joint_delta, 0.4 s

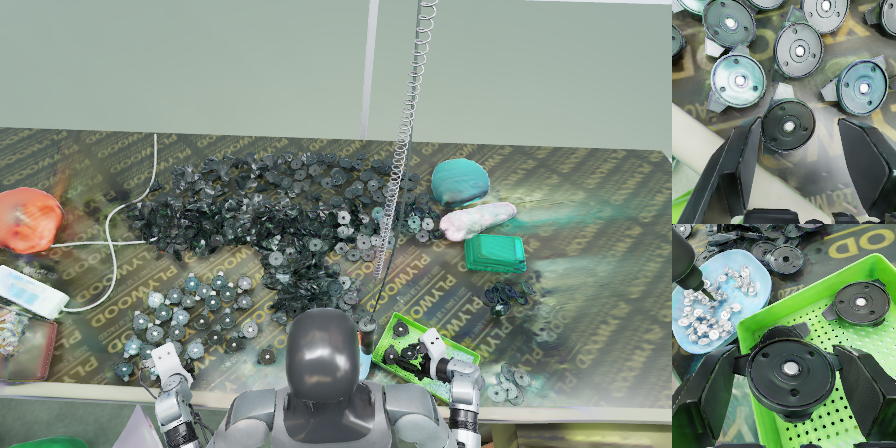R joints 13 -27 -25 -24 16 37 71, 173 -187 69, 49 68 -54, 61 -71 -35, 60. L joints 18 37 47 -23 -57 64 10, 156 384 45, 55 31 -78, 46 -89 -3, 49. Camera -143 1 1114, 57 -2 -82, -2 -100 1

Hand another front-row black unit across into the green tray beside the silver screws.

R500498500504499500500459 L508506505506505498493500
